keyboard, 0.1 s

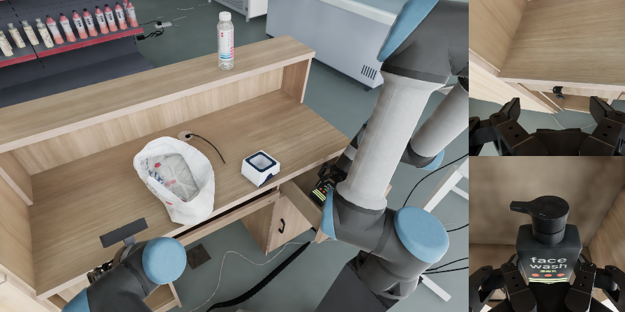R 338 834 633, -47 82 -32, 56 0 -83, 59. L -292 677 298, -61 73 30, 69 30 66, 85. Camera 777, 0 71 70, 100 0 0

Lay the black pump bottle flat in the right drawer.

R> f4 x40
